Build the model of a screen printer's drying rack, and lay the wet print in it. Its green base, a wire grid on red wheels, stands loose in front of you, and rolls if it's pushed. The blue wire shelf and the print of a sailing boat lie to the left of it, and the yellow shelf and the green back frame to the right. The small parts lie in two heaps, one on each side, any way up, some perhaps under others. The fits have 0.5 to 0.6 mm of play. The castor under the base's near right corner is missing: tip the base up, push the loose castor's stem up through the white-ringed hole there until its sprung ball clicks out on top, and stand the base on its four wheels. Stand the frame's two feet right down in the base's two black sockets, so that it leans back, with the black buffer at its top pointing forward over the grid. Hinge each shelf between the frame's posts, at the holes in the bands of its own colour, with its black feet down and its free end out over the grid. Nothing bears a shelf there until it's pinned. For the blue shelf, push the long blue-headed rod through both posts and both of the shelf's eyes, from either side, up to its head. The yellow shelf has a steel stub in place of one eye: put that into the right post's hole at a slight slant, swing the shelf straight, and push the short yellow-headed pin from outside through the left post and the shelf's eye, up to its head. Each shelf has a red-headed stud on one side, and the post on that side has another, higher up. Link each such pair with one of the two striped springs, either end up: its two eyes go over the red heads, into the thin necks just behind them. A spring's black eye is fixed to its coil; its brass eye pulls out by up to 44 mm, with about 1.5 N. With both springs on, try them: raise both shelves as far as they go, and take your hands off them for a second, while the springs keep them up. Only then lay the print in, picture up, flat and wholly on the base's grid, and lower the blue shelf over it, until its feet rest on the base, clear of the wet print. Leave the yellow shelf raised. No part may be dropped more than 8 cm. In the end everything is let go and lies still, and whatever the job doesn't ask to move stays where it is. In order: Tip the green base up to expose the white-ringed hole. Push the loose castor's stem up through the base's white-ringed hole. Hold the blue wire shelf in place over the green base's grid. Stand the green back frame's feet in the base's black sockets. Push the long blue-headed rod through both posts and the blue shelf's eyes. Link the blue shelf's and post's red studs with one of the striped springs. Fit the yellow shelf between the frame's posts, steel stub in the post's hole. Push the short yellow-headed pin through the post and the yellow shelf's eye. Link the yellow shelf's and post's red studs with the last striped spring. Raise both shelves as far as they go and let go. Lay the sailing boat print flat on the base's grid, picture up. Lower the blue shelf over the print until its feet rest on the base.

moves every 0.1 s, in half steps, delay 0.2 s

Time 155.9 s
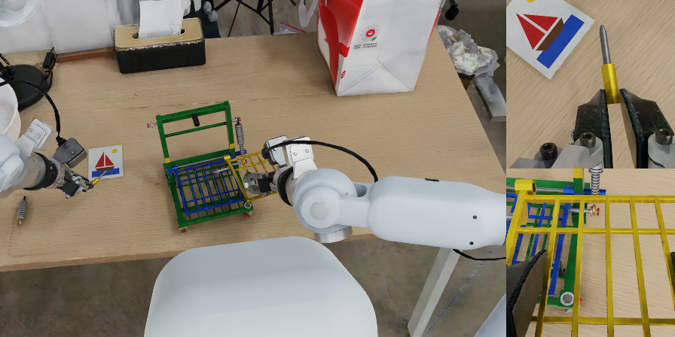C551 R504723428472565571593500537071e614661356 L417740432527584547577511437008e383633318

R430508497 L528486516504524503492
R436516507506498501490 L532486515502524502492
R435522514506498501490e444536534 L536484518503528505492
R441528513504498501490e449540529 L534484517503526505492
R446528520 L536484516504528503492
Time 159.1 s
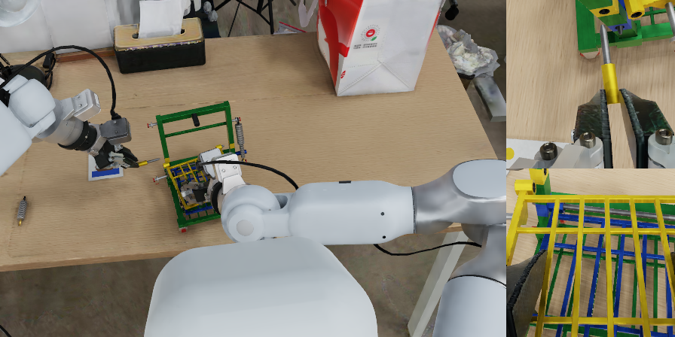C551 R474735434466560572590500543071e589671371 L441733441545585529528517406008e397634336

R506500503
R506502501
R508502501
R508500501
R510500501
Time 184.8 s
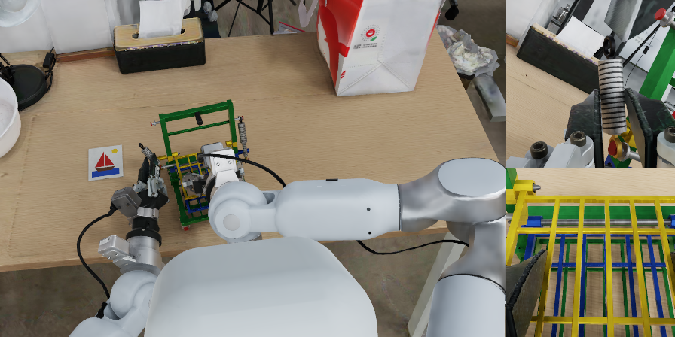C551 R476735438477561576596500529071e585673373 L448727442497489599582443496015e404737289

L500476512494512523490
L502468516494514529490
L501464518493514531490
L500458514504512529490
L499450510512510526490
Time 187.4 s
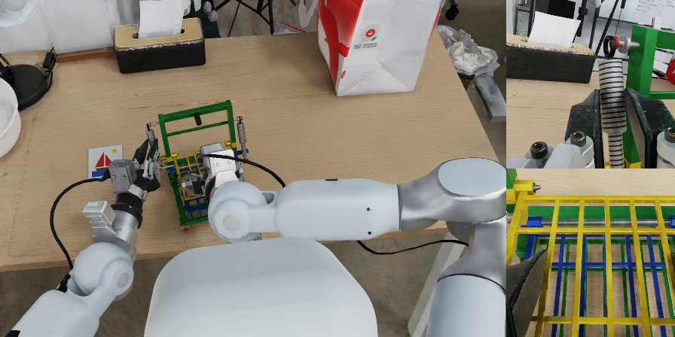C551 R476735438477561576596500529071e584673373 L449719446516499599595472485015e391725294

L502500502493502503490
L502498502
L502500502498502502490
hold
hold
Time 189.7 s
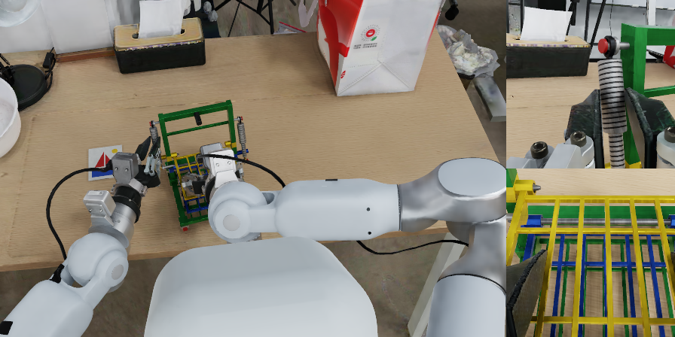C551 R476735438477561576596500529071e584673373 L451719447520505598596480481015e389722296

L502504498500500502514
R500502500502500500490 L502504498500500500508
R498502500506500501514 L500504488498500500506
R500504500508500501511 L493504479
R501494494506500501510 L483512465492496501500
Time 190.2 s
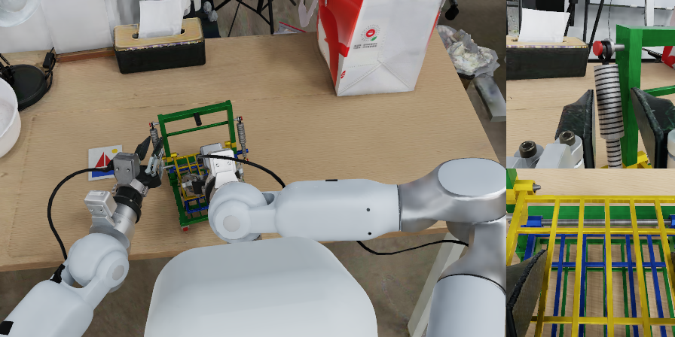C551 R476735438476560577596500529071e584673373 L452718447521504598596481480022e388722295

R505488491 L472520455488494502500
R513470484507500497500 L463530462479492505536
R515456478511496494500 L454540473471490506536
R517460468516490486500 L451536489471488506540
R520466465521488481500e512462498 L451530501473488506540
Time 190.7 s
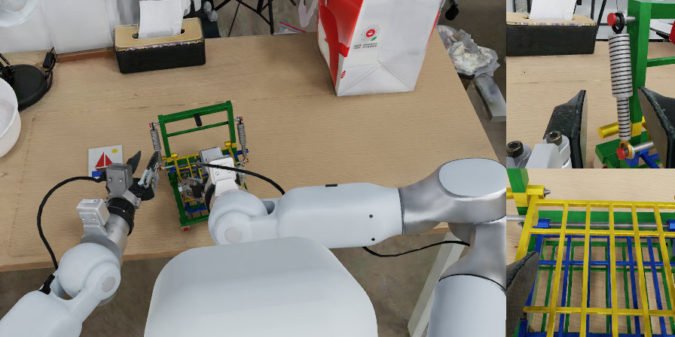C551 R476731435476556579595498531081e585672373 L447722439517516597597482486040e385719291

R520476461524486477486e509462497 L458524510477490507529
R520478465526484478486 L459520516479490505516
R521486471524484475467 L463520519481490503500
R522490475524484475474 L467518519483492504500
R519490479526484478482 L471518518483492504500
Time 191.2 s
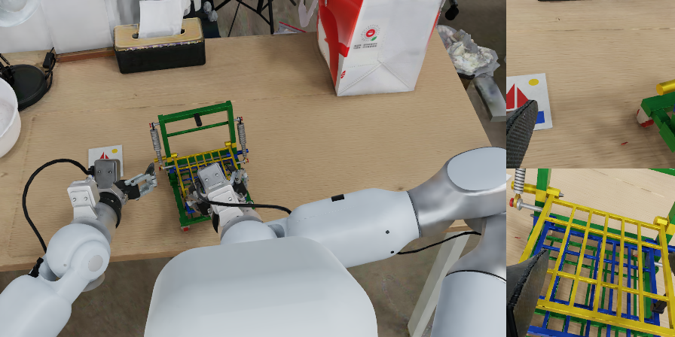C551 R479724426473544586588475540066e587665373 L438730439508539592599485497089e383716295

R521496481524486477494 L471518518483492504500e495474536
R520500485524486475500 L475516518486494502500e489466535
R518500489526486476500 L469514518487494504500
R520504491524486477500 L469516516487494504500
R517508493524486477500 L478516515488494502500e494470529
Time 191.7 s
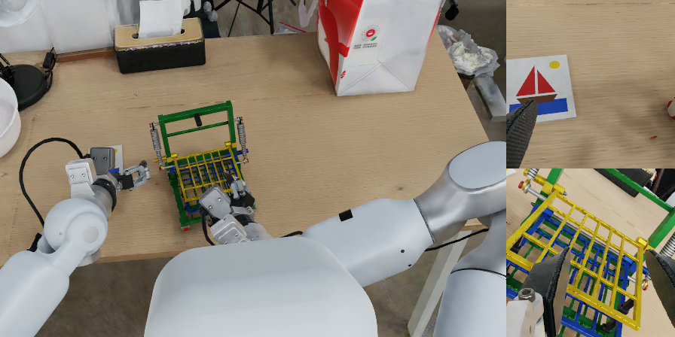C551 R482722421468530590574449544045e589661372 L432735444503551586599488504089e383712303

R517510496524486477500e519506493 L480516515490494502500e489462531
R519512497524486477500e524514491 L474512514489494504500
R521520497522486477500 L474514512489494504500
R520522499522486477500 L480512511490494502500e496470526
R520520503522488477500 L484514510490496502500e492460525
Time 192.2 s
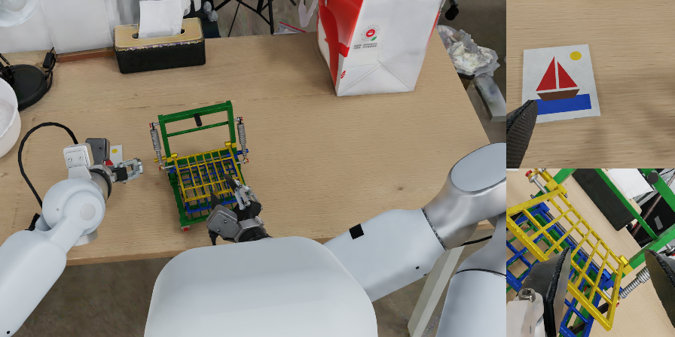C551 R484723418459517589556427539044e591661371 L427738447499560580599491509089e382706309

R519520505524488477500e522514491 L476510511491496505500
R516520504524486477500e524520489 L474512510491494505500
R523530506519490479500 L483514507490494502500e497470522
R520528503521490479500 L487512508490496500500e494460523
R516524502523488479500 L478508509491496503500
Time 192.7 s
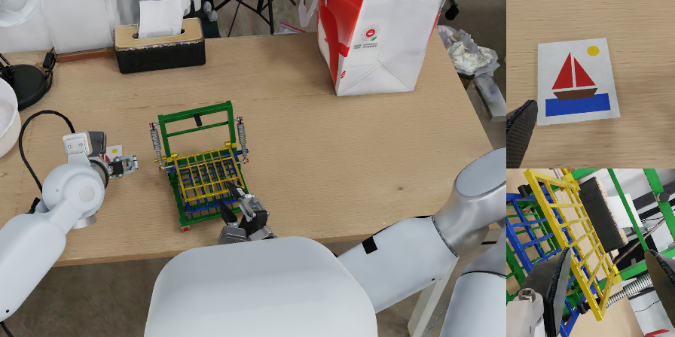C551 R487727417449508586535411529044e594661370 L424741450495566575599493512089e382700315

R516524502523486479500e509504497 L474510508493496505500
R516524502521488479500e513508494 L483514506491496503500e499470518
R522530501519490481500 L487512504492496501500e497462520
R516528498521488481500 L481506505493496503500
R514520502514494488500 L483504504
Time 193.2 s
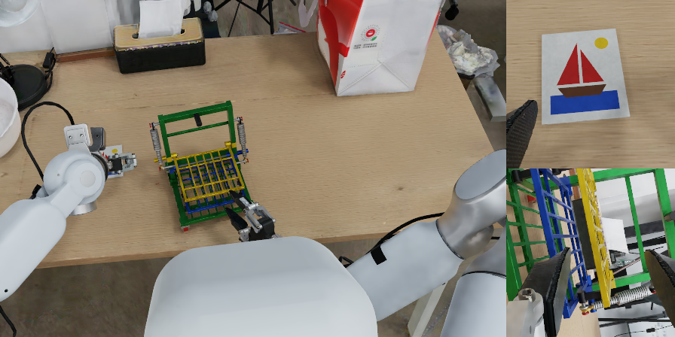C551 R489732416439502579516402514044e595662369 L421743452493571570599495514089e382694319

R510514501512494490500e509506495 L490508500496498501500
R507512497514492488500e513508494 L492510501496498501500e496468512
R516518502512494488500 L490510500496496501500e496460514
R512514502507496493500 L486504500
R508506503 L484504502495496503500
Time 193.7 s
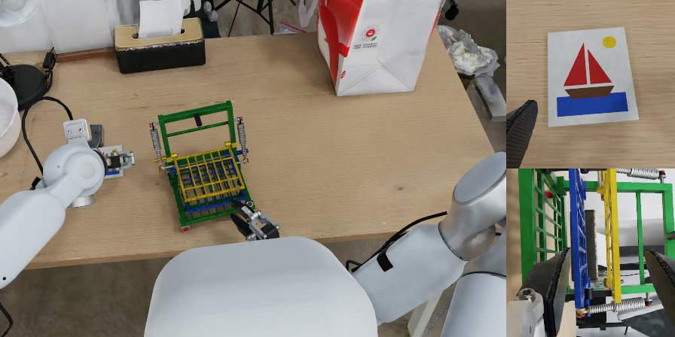C551 R491737415433499574504400502044e595662369 L420744453492573568599496516089e382688322

R504500503 L484510502493496503500
R504498503e513508494 L487510504491498503500e504470517
R504498503e515510492 L487512504492498501500e503464519
R505500505 L487502504
L492502501
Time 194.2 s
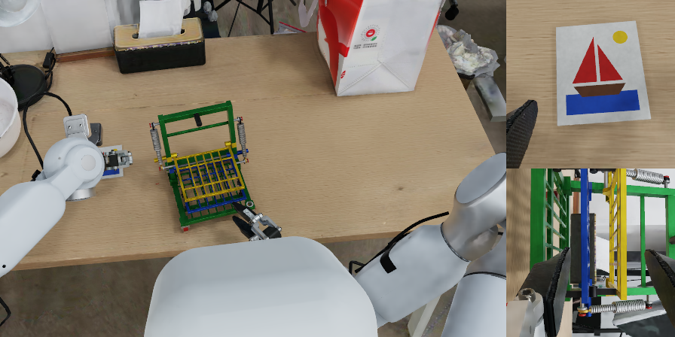C551 R491738415432499573501400500044e595663369 L418746453490576564599498517089e382684325

L498506498
L498506498
L498504498
L498504498
L496504497
L498504500
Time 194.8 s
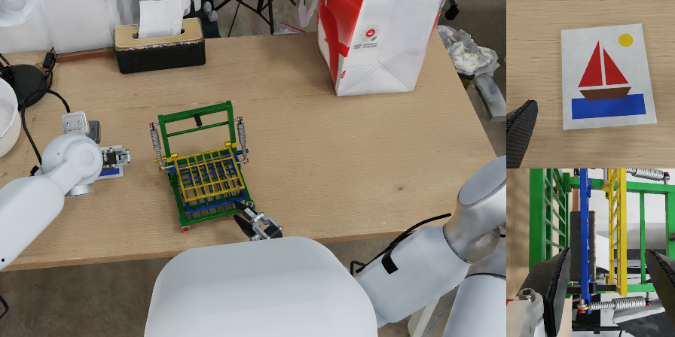C551 R492738415432499573501400500044e596663369 L417746454489577564598499518089e382681326

L498504500
hold
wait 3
R496504512502500498500 L498520514
R494510523504500499500 L494538525
R493508517 L497534518
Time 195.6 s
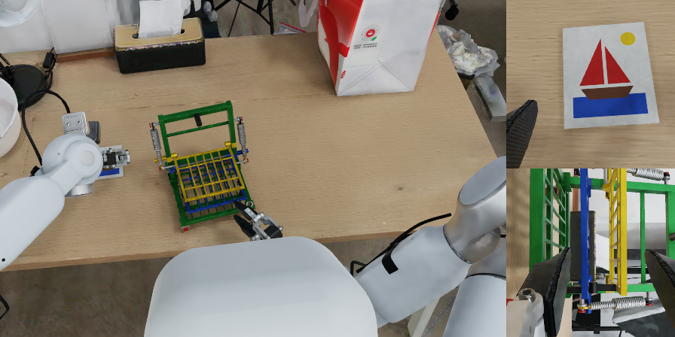C551 R492738415432499573501400500044e597664368 L416746454489577563598499518089e382681326

R493504517 L498528516500498502500e513490520
R491500521 L499526522e515484522
R491498521e502506498 L497522520
R491496521e502506498 L498514516
R495498519 L498512514
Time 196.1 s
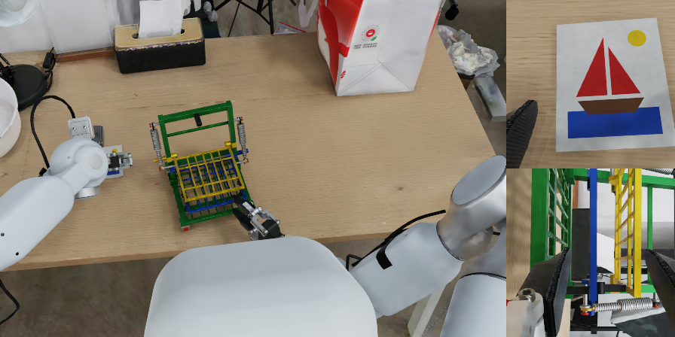C551 R491739421432498573500400498044e595665369 L415755459488577563598500519089e386681330

R495498517 L500514512
R494500513 L499514508e506484511
R497498508 L499512508e506480511
L499506510
L499506508
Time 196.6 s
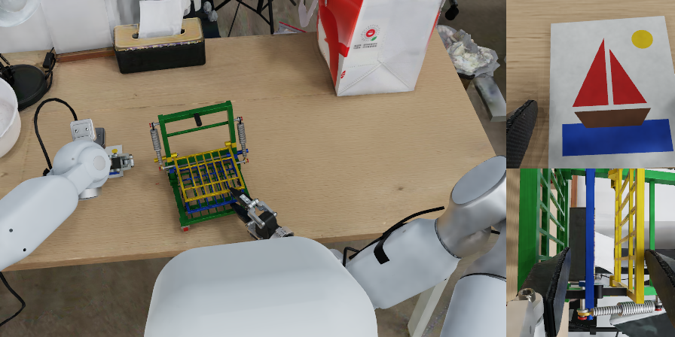C551 R489739425432498573501400498044e595665369 L415759461488577563598499519089e388681333

L499510504
L500512502
L500512498
L501510496e501490504
L501510494498502500460e501490504
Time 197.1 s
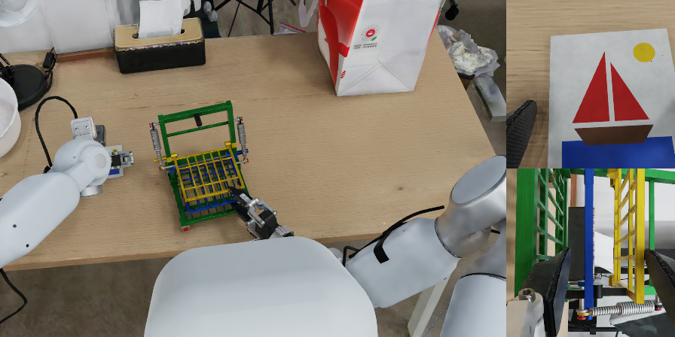C551 R489739425432498573501400498044e594665370 L415759464488576564598499519090e389680334

L501510494496502501460
L499514492496500501460
L500516490496500501460
L500514490496500501460
L500514490496502499460
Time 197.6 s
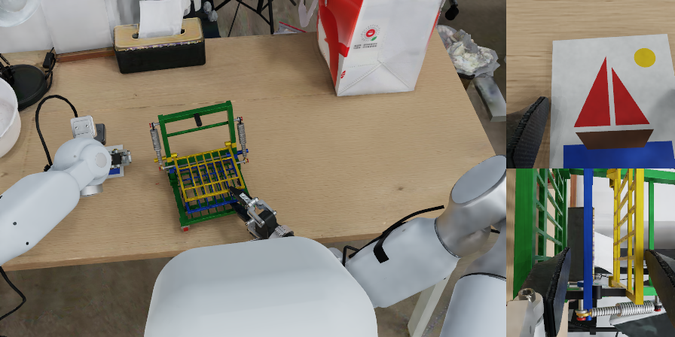C551 R489739425432498573501400498044e594665370 L415758464488576564598499519077e389678335

L500514490
L500514490
L500514490
L500514490
L500514490
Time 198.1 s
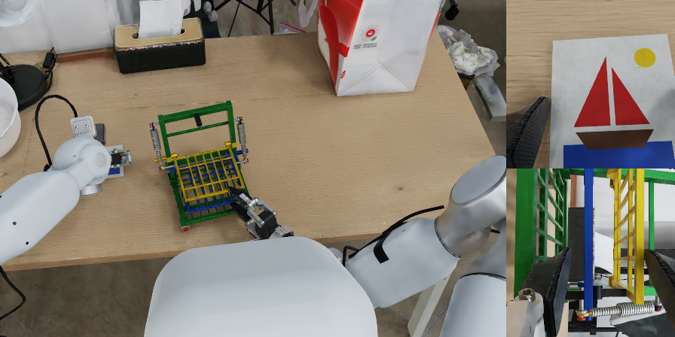C551 R489739425432498573501400498044e594665370 L415758464488576564598499519077e389678335

L500514490
L500514490
L500514490
R498486502486500496500 L502490488
R497472506473502492500 L504464484498500500490
R497454510469500491500 L515450470502496500490
R496448512471500492500 L525444457
R499460510484500496500 L523466467
R497462510486500496500 L520474463502498498490
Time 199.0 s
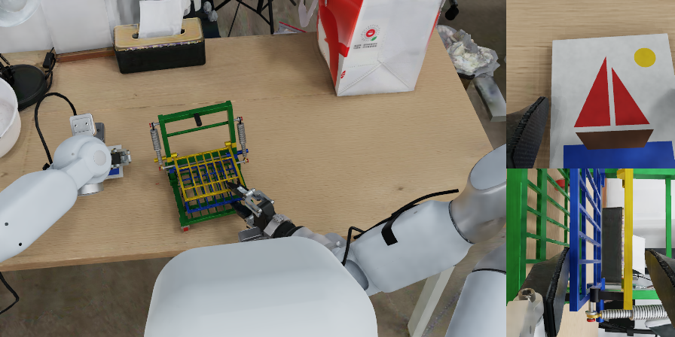C551 R489737425433515572495401516044e597654367 L415754460487576563598500521077e387676333

R498474512479500493500 L524474449
R494460515483500495500 L532476446500498500490
R493456519481500495500 L530476448
R493460519475500492500 L531472444502498500490
R494458523486500496500 L522478459
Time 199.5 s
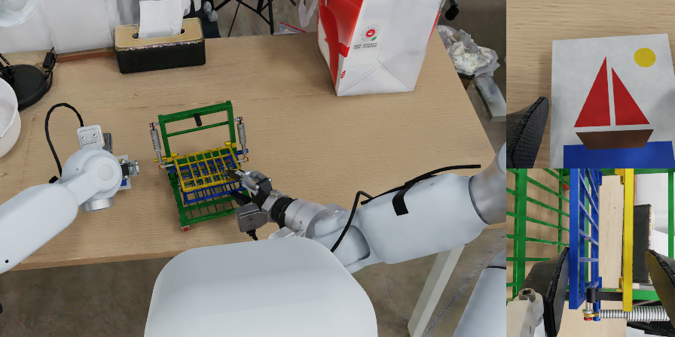C551 R488731427435535567488408537044e600638362 L423748447485576563597500523077e382675327

R494458527484500496500e505472483 L522480461
R494470525471502492500e500470484 L523478453500496500490
R490452539473502492500 L528476448
R490452541473500492500 L529476454
R490460541471502492500 L523476457502498500490
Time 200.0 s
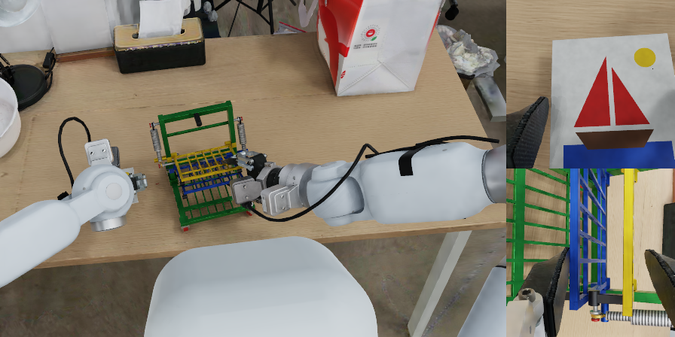C551 R487726430438555556482421559044e600629358 L429744434483576562597500526077e379674323

R489460547473502492500 L522478459
R487464547473500492500 L524480461
R491468549471502490500 L520482465502498498490
R489472549471502490500 L517482466
R487478549471502492500e436518537 L517482468
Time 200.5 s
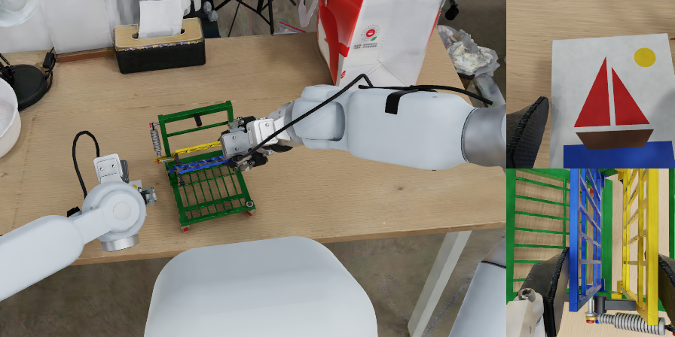C551 R485720435443573538476441577044e592622358 L434741424482576562596500527077e378673321

R489482545473502492500e438528537 L517482470500498500490
R489484543475502492500 L516482472
R492480529484502496500 L518484474
R495474517494504499500 L518484474
R502466498500504502500 L510488485e501474504
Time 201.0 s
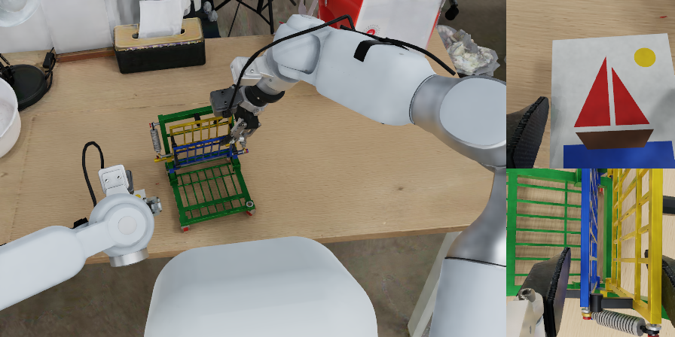C551 R483714444451586516472467590044e576625366 L439738415481577562596500529077e377672320

R503460492506502503500 L505492497e501468506
R501462490506502503500 L499492504
R503470492504502503500e526492488 L501492504
R501474494504502503500e524496491 L502494502
R503478494 L502496502e503478507
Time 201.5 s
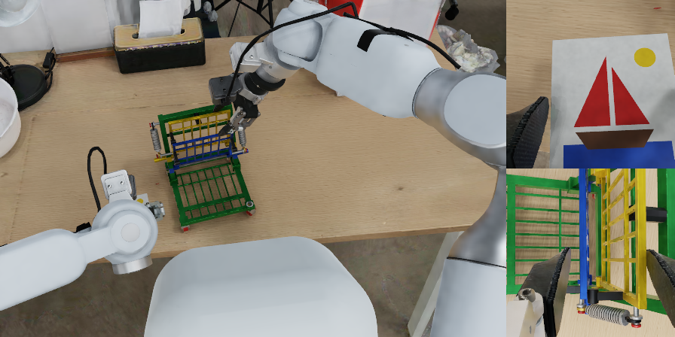C551 R483707443450585517474467591044e577622364 L440737412481576562596500530077e377668320

R501480494504502501500 L502496502e503472507
R503482496 L500494502
R503482496504502503500
R502482498
R502486498 Le505476507
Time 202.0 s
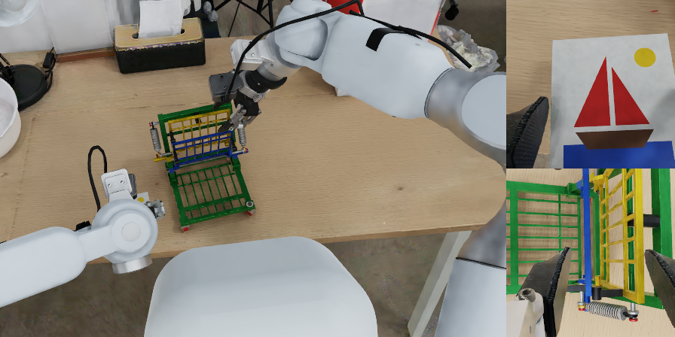C551 R484703441450584520475464590044e580621362 L440736413482576562596499529077e377665321

R500490500 Le505476507
R500496500
hold
hold
hold
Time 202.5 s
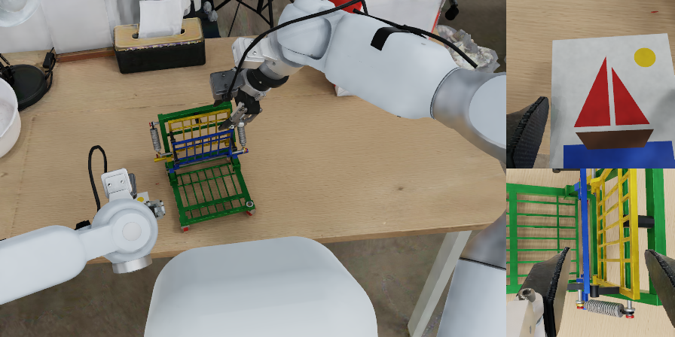C551 R484701441449584521476463590044e581620361 L440736413482576562596499529077e377663321

hold
hold
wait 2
L526506512500498500490
L553512522
L567518526
